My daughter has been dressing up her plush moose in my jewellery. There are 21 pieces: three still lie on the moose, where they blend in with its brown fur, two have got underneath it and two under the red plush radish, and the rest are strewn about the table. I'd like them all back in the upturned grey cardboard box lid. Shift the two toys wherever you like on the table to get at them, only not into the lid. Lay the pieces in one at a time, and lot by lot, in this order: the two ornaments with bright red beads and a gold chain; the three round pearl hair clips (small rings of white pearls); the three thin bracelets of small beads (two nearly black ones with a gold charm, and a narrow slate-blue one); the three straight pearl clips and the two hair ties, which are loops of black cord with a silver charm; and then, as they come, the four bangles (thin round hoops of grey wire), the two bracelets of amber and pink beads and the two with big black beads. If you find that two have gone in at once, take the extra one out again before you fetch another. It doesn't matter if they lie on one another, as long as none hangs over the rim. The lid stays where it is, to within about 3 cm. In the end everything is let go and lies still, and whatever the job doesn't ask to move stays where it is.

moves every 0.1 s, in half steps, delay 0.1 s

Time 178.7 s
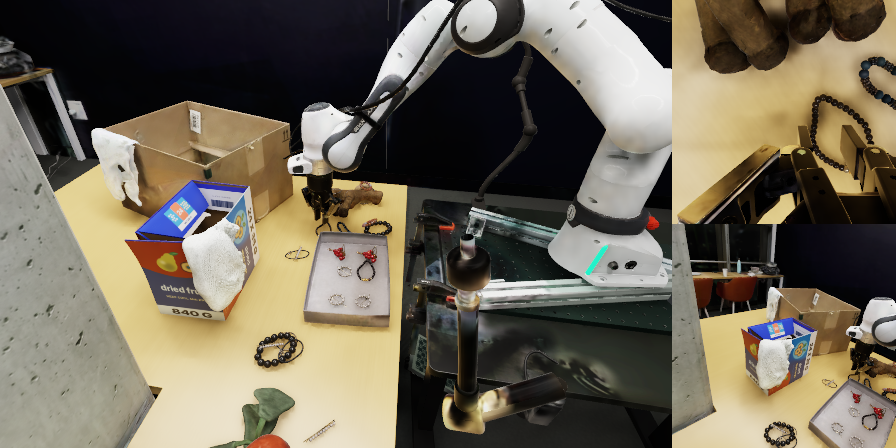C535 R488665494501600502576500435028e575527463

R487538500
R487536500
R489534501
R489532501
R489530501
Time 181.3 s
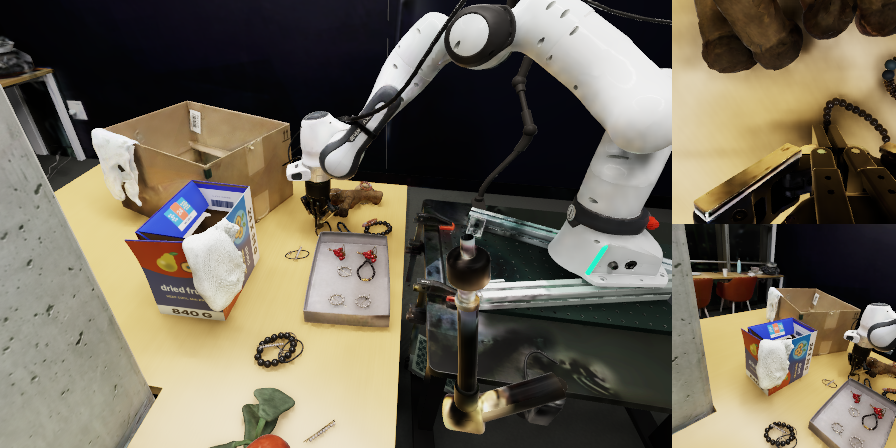C535 R486671495500600501576500436006e573533464

R505496497
R505496497
R505496497
R505496497
R505496497
R505496497
R507496498
R507496498
R506496499
R504496501
R503496503
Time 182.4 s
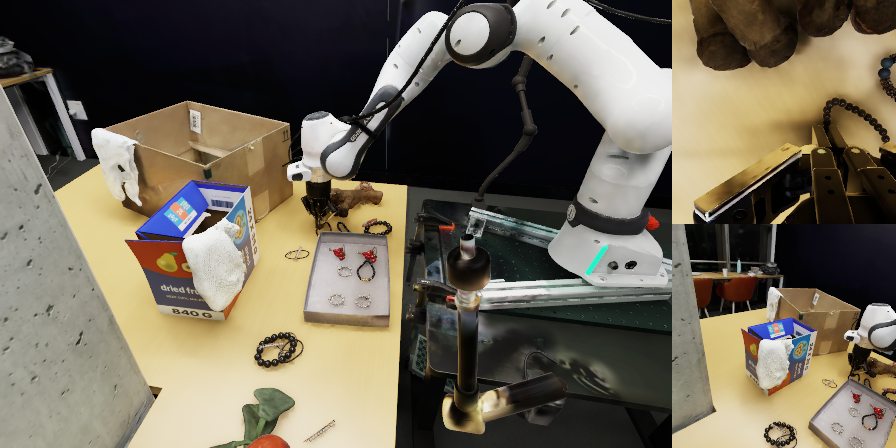C535 R486671494500600500577500436006e573532464

R502496504
R500496503
R497496503
R497496503
R497496500
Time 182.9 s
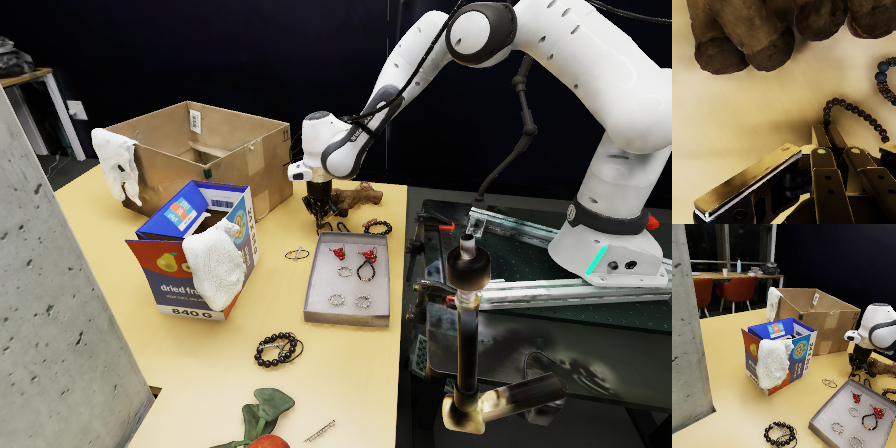C535 R487671494500600500577500436006e574532464

hold
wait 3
R498482499
R500462500
R501428496498506499494
R506400489500512497494
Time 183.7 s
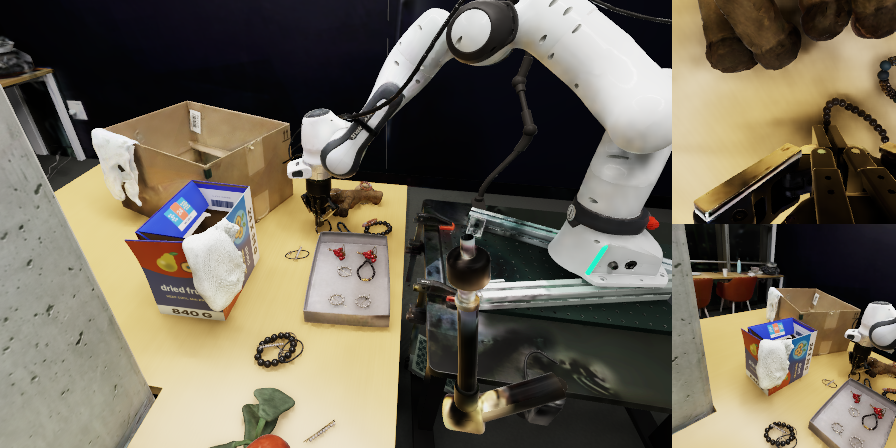C535 R486668495499600501576501436006e574530463

R521410461498524496494
R536430434498534496494
R538460431498532496494
R543482419498534496494
R539492416500538500494
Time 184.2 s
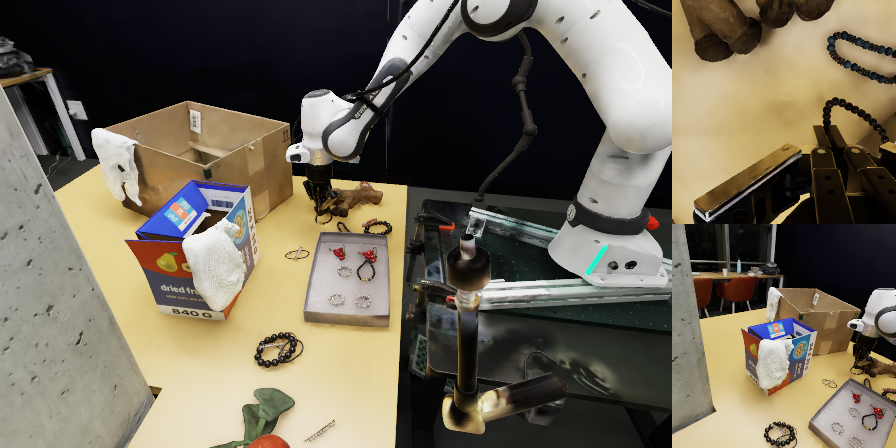C535 R488655490500600501567500426006e577519460

R534498430502534501494
R536496426502536501494
R536494424502540501494
R530492434503534500494
R532490428503536500494
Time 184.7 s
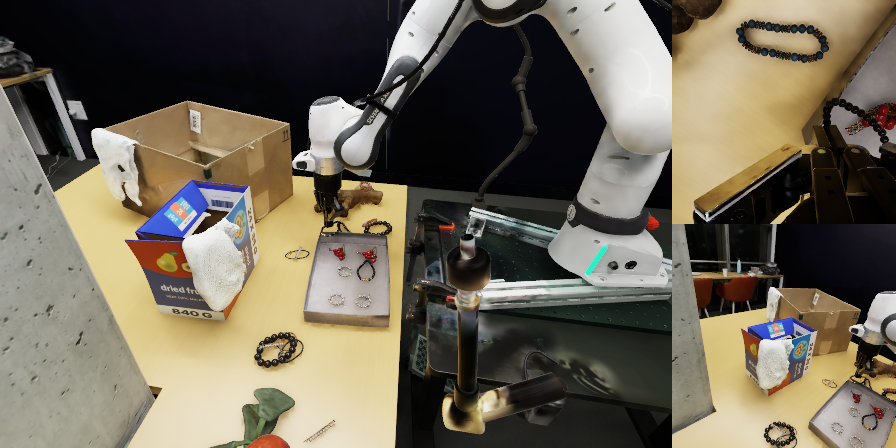C535 R494656475501600499549499413006e577512454

R530490424504538501494
R527490435503534503494
R529492429503536503494
R530490424502540501494
R527492435502534501494
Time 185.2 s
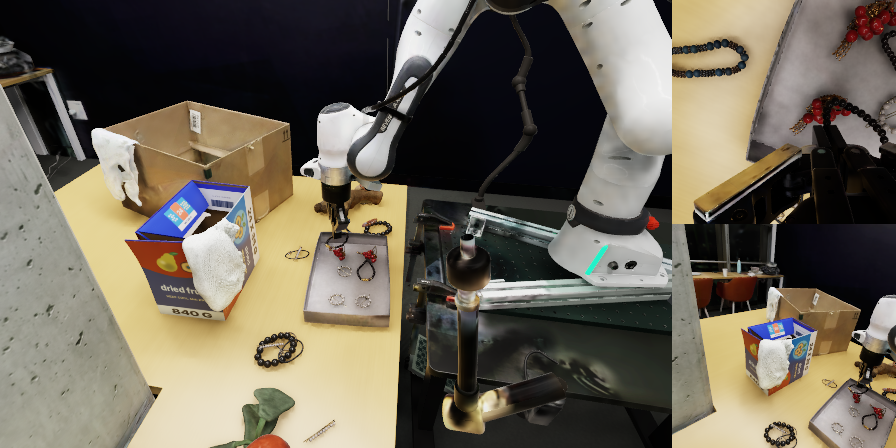C535 R500656461501600499528499404006e577506447

R527490429502536501494
R528490425503538503494
R523492434503534503494
R526492426503534503495
R527492422502538501495
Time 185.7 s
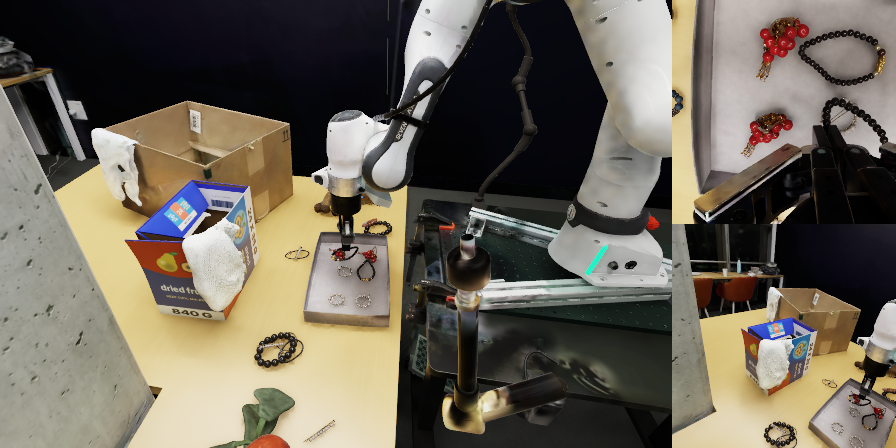C535 R506656447501600499502499400006e577501438

R521492432502534501495
R517508444502524501495
R511522458503514503495
R506534467503508503495
R501530480
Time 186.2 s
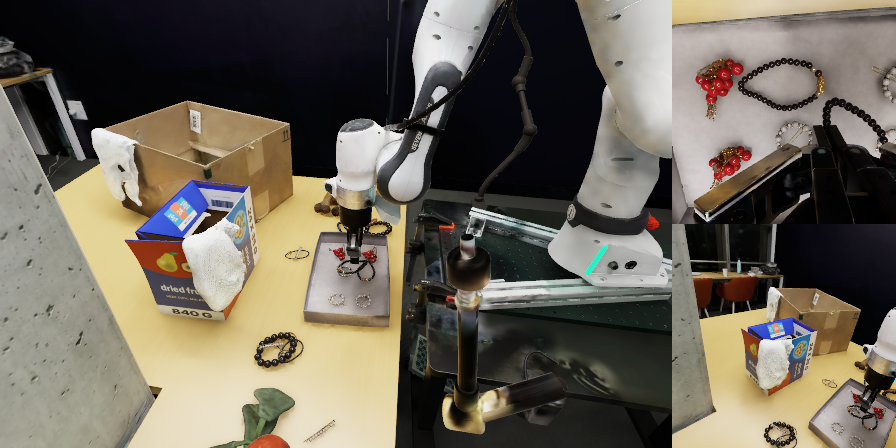C535 R511657435501600499485499401006e577499431

R493534487
R487538494
R484538497
R483538496
R480536496
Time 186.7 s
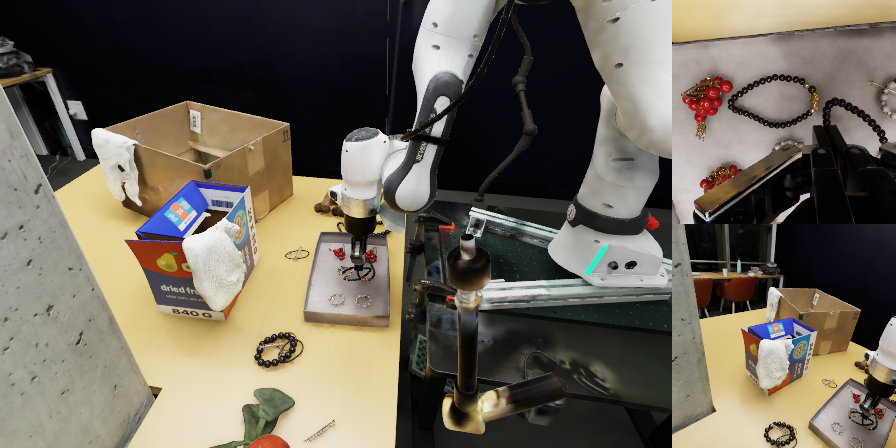C535 R513660434501600500483500401006e575501430

R478536495
R475534496
R474532497
R474530497
R474526497502498501515
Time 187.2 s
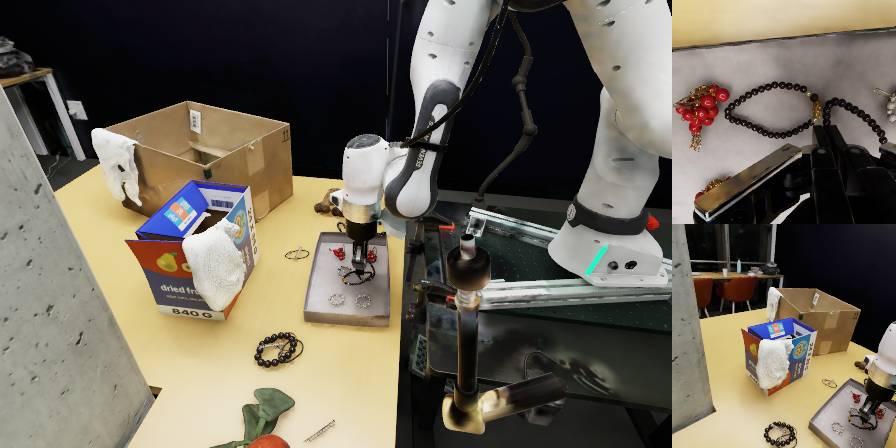C535 R514664433501600499483500401006e574503430

R474522497502498501515
R473520496502498501515
R474518497502498501506
R475516496
R480516496
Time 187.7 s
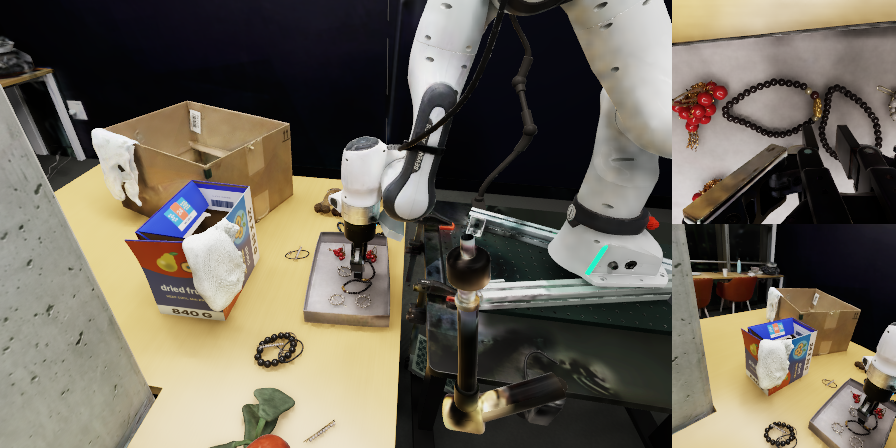C535 R513665433501600500483500401021e573504430

R487512497
R493508499
hold
hold
R503496503
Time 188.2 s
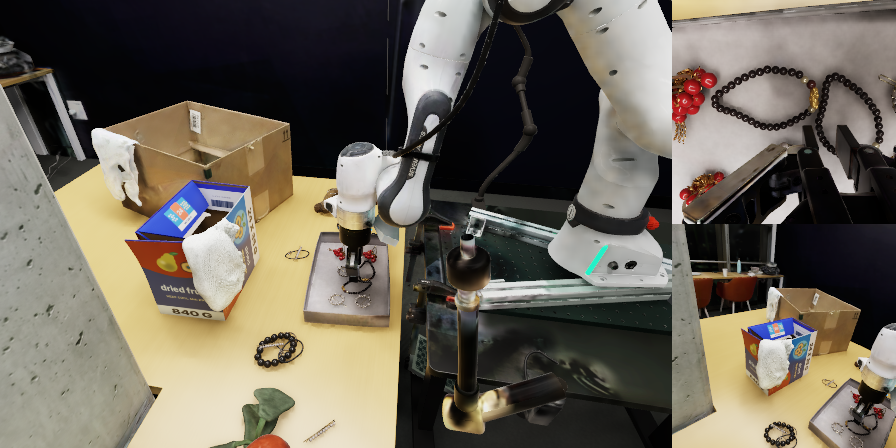C535 R510667433501600500484500401021e571507429

R503496500
R503496500
R504496498
R504496498
R504496498
R504496498
R504496498
R504496498
R504496498
R504496498
R504496498
R503496500
R503496500
R503496500
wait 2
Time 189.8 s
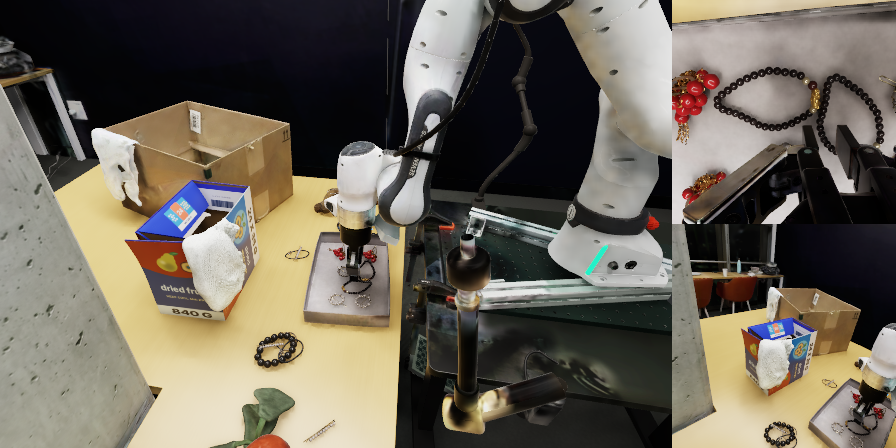C535 R511667433501600500484500401021e571506429

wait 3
R498482509
R496462520500502500500
R495442537500520500500
R499428553500534500500
R499428568498546499500
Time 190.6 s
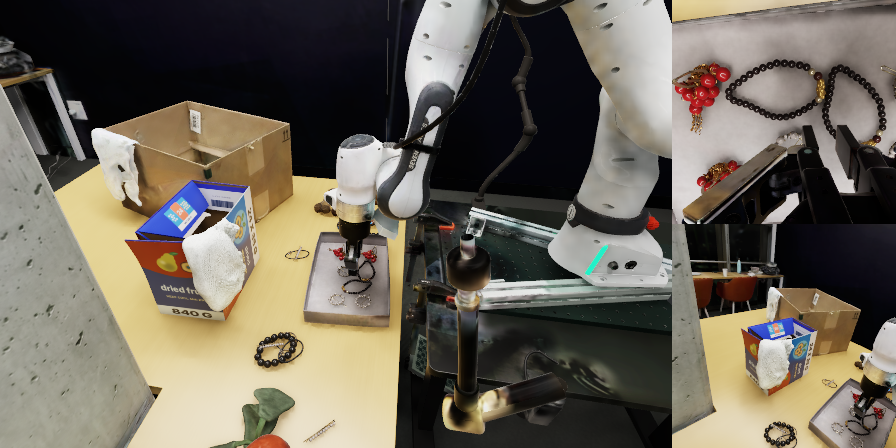C535 R510662436500600501480501402021e573503430

R500434577498552499500
R501450585498554499527
R500462590498556499527
R497478593498556499524
R490488595498556499515
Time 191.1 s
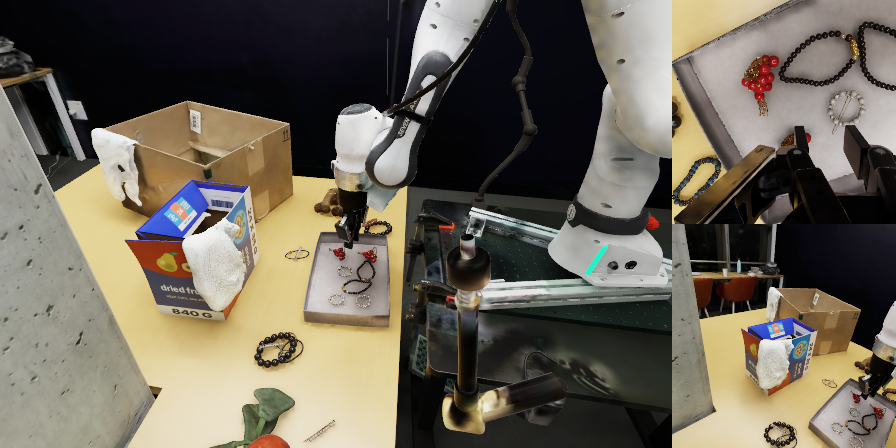C535 R509651450500600500449500414037e579497433

R485496596498556499507
R481502597498556499500
R479510599498556499500
R475518601500556497500
R475528601500554497500
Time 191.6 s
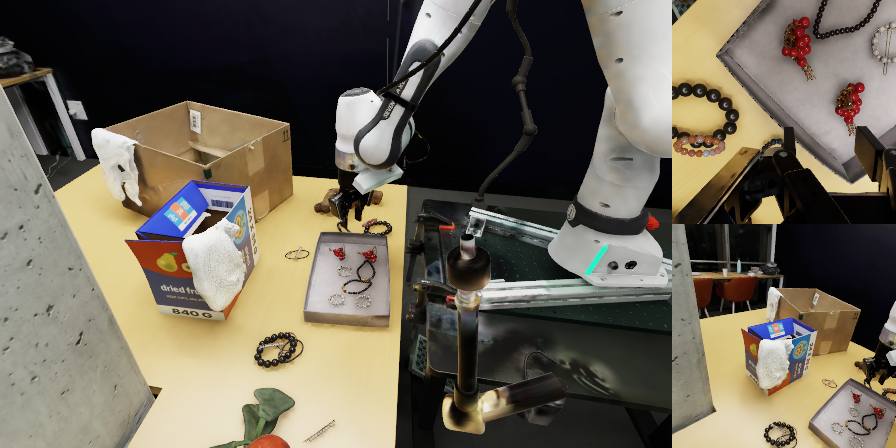C535 R509648468499600500422500437049e580497437

R474534602498554499500
R473550597498544499500
R474566592498532499500
R476580571500520497500
R478588549500510497500
